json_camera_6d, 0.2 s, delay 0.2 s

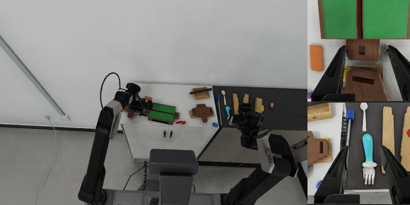R 446 49 949, 6 -51 86, 100 6 -3, 45. L -42 49 1052, 54 32 78, -22 95 -24, 56. Camera 927, 0 -56 -83
{"right": {"position": [0.446, 0.049, 0.949], "rotation": [0.034, -0.860, -0.509, 0.998, 0.058, -0.030], "gripper": 0.045}, "left": {"position": [-0.042, 0.049, 1.052], "rotation": [0.813, 0.041, -0.581, -0.216, 0.947, -0.236], "gripper": 0.056}}

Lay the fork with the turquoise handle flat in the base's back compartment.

{"right": {"position": [0.459, 0.054, 0.999], "rotation": [0.042, -0.888, -0.458, 0.997, 0.064, -0.033], "gripper": 0.045}, "left": {"position": [-0.053, 0.030, 1.028], "rotation": [0.808, 0.045, -0.588, -0.202, 0.958, -0.204], "gripper": 0.056}}
